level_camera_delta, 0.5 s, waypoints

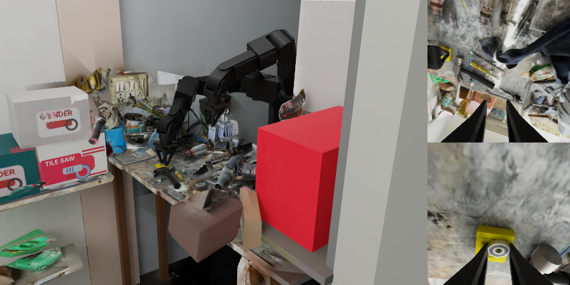R -222 718 1701, -8 99 -10, 76 0 -64, 25. L -12 485 1557, -14 98 10, 80 17 -58, 23. Camera 740, 0 34 94, 100 0 0

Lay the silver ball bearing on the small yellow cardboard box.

R494498502499502500475 L500500500500500500499
